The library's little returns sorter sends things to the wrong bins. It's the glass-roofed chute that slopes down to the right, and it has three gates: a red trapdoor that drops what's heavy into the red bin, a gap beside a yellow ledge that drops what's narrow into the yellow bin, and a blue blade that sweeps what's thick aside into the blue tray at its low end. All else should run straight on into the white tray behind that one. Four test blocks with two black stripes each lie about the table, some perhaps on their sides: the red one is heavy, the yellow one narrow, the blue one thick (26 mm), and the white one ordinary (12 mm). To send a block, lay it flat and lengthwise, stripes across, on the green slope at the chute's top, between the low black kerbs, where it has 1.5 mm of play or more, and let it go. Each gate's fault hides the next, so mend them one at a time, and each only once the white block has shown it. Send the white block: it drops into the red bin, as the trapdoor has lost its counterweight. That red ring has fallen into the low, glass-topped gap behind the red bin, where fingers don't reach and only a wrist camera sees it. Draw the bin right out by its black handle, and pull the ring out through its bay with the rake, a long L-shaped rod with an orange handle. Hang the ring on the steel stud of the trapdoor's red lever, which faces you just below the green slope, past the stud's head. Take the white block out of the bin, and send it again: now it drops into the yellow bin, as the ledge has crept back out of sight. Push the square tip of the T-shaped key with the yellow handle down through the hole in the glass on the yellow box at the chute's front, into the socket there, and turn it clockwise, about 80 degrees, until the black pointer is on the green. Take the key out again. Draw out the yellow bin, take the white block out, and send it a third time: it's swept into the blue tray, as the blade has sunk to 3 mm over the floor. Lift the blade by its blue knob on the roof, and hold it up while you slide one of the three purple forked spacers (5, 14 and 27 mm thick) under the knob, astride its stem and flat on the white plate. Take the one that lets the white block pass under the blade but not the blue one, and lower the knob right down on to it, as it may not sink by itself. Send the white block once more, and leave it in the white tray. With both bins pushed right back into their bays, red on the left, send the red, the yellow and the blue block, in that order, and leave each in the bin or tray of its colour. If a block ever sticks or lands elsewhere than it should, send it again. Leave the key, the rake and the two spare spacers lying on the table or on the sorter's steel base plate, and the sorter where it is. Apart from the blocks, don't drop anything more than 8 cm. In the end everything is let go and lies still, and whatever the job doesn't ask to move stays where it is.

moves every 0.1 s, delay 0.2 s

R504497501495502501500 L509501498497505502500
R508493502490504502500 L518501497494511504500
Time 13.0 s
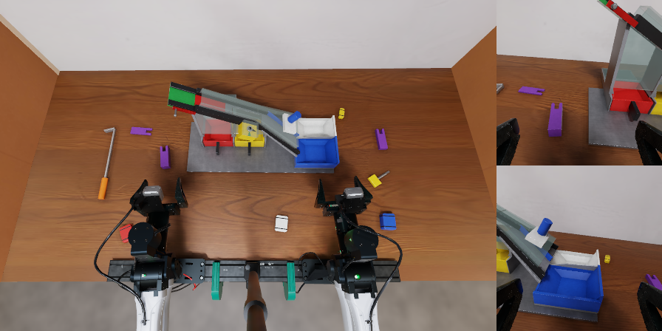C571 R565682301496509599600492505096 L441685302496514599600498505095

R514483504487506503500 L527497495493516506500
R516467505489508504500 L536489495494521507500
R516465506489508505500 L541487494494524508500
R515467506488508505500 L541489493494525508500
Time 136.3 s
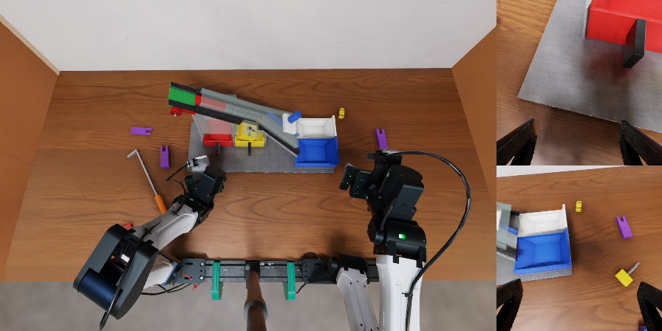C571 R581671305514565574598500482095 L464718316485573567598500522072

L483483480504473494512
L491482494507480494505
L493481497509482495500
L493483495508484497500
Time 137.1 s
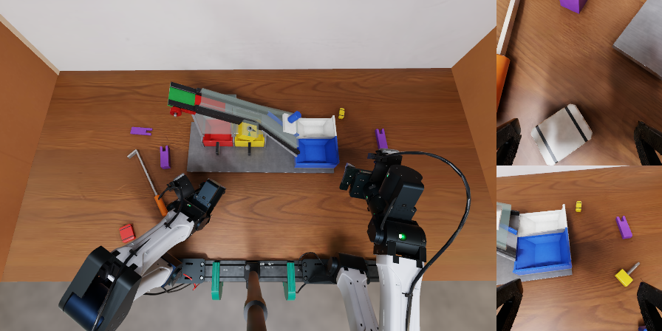C571 R581671305514565574598500482095 L452718297462580547581504559093

L499486503508492499500
L500486504508493499500
L500486504508494499500
L501487504508494499500
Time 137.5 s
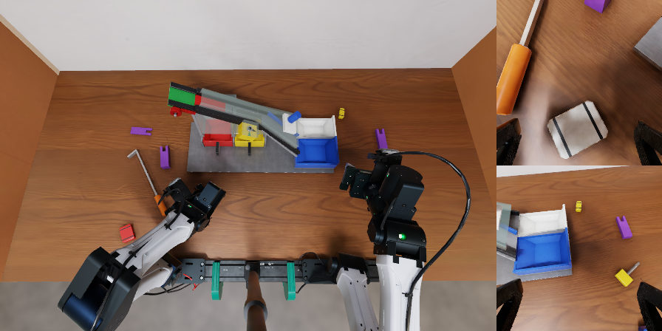C571 R581671305514565574598500482095 L449718294457579544575504566093

L500487503507495500500
L501488505507496500500
L503488508507498499500
L504488509507499499500
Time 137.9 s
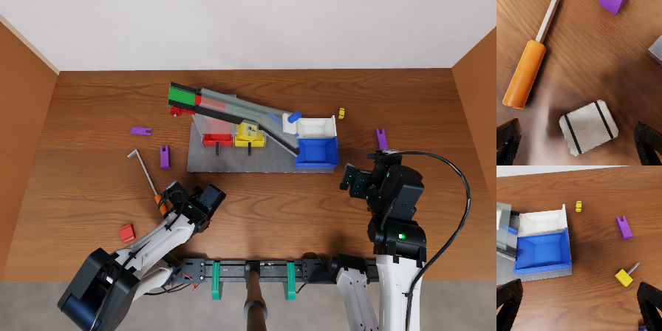C571 R581671305514565574598500482095 L448718292454579542571504570093

L504489509506500499500
L504489509506500500500
L504489508505500500500
L504490508505500500500
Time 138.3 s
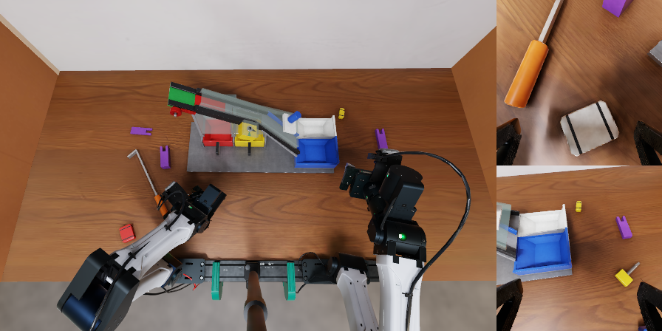C571 R581671305514565574598500482095 L448717292454578542570503571093

L503493506504500499500
L502496503
hold
hold
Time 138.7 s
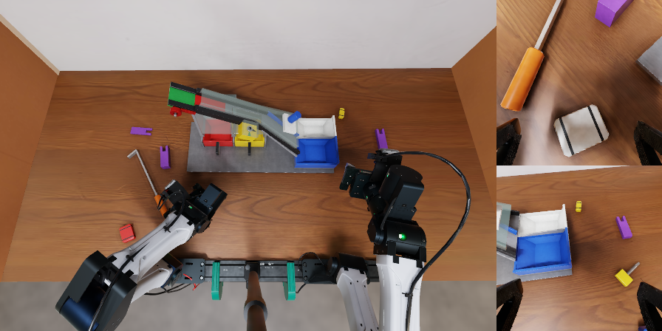C571 R581671305514565574598500482095 L448715294454576545570500571093

hold
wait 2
L501501499499494499500
L502502498498489498500
L504505498498483496500
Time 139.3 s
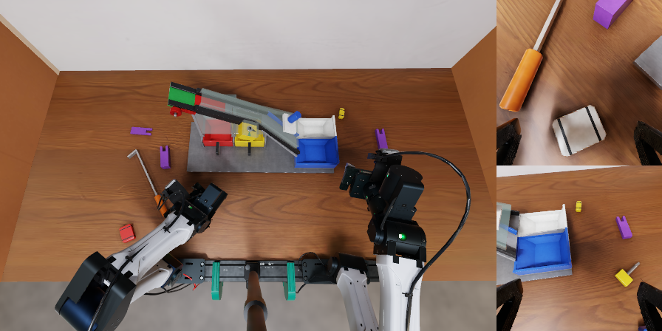C571 R581671305514565574598500482095 L449714294454576546570500572093

L505507497498479495500
L506509496498477493500
L507510495498476492500
L505515495498479492500
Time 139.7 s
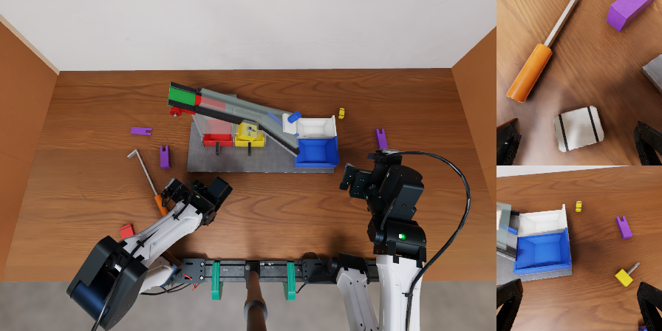C571 R581671305514565574598500482095 L449714294448577537560502580093

L502520496498481493500
L499522495498487495500
L497521496498491496500
L496519496498494497500
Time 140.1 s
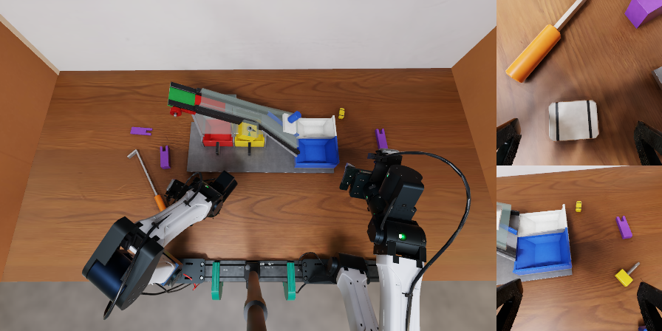C571 R581671305514565574598500482095 L451717294446580526543500590093

L494519493496496499500
L493516490495497499500
L491517489495497500500
L491518489495497500500
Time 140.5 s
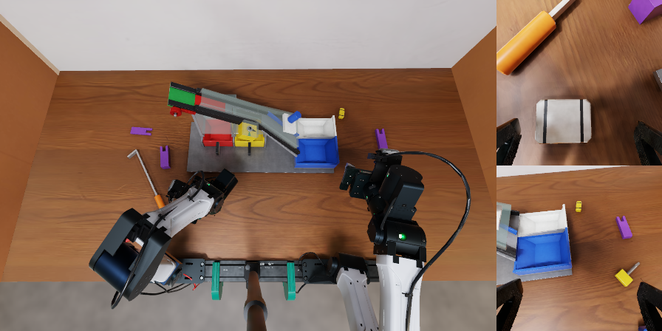C571 R581671305514565574598500482095 L452720296447581526539496592093

L490519489494498500500
L490517488494498500500
L491514488494498500500
L492512488494499501500
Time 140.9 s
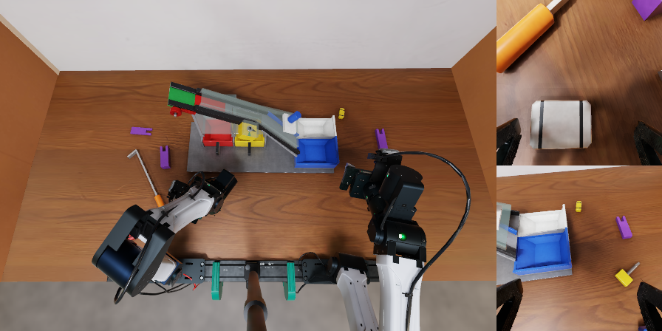C571 R581671305514565574598500482095 L452722296447581526538495592093

L492511488494499500500
L492511488494499500500
L492511488494499500500
L495509491495499500500
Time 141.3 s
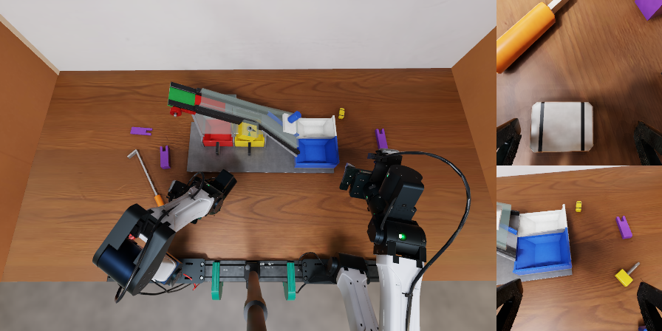C571 R581671305514565574598500482095 L451723296447581525537495593093

L498505495497499500500
L499503497
L499501498
hold
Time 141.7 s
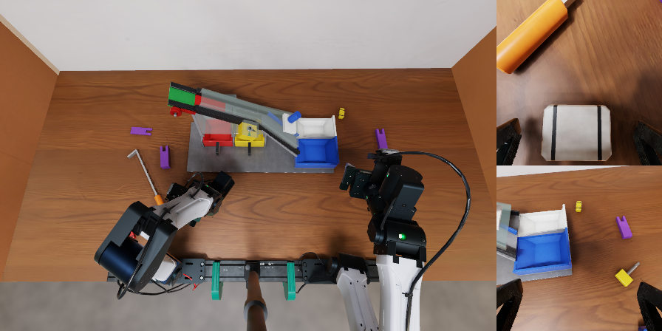C571 R581671305514565574598500482095 L450725294446582521537499593093

hold
hold
L500500501500500500460
L500500501500500500460
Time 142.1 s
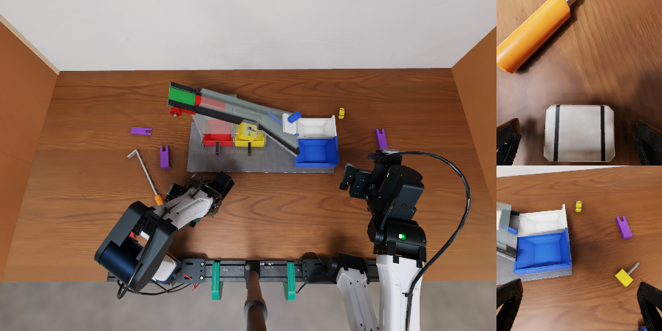C571 R581671305514565574598500482095 L449725293446582521536500593093

L500500500500500500460
L500499500500500500460
L500499501500500500460
L500500501500500500460
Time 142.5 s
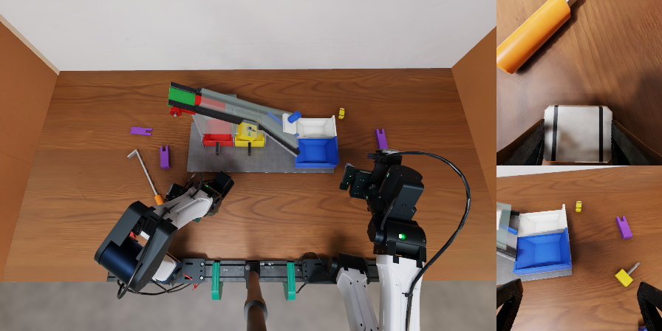C571 R581671305514565574598500482095 L449726293446582521536500593052

L500500501500500500460
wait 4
R507510502497505502500 L502487501
R514519503494510504500 L503474502500502500490
R520527503492515506492 L509463513501505499490
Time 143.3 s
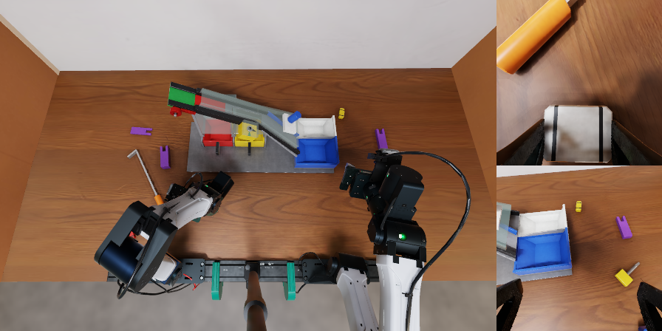C571 R581671305514565574598500482095 L449726293446582521536500593052

R524533502491518507492 L516457527503509497490
R521529500492516506500 L516465526502509497490
R520527500493515505495 L514466526500512498490
R520526500493515505495 L513465526499514499490
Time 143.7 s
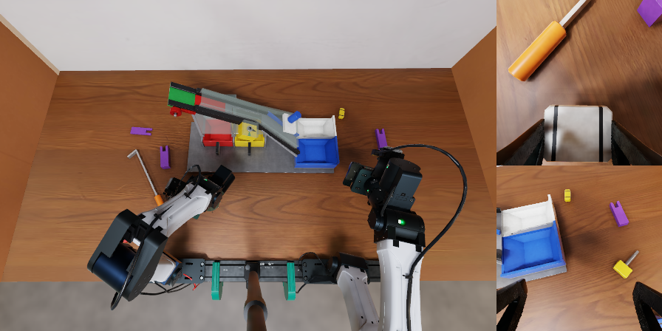C571 R585678307518572567595504470088 L451716295446582520540504592052

R520529499492516505500 L515461531499516499490
R520530499492517505495 L514458530499517499490
R521529499492517505495 L512456528499517500490
R522529498491517505500 L511455526499517500490
